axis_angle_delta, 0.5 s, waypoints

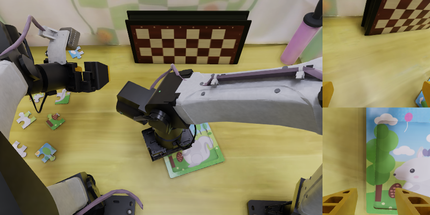R 146 58 40, 5 2 -100, 39 -92 0, 40. L 299 249 151, 65 -49 -59, -34 -87 35, 94. Camera -55 53 582, 51 4 -86, 4 -100 -2

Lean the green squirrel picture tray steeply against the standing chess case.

right position: 1.9 1.5 0.5; rotation: -0.31 0.68 -0.67 4.8; gripper: 4.0
left position: 0.9 2.3 1.4; rotation: 0.75 0.28 0.60 9.3
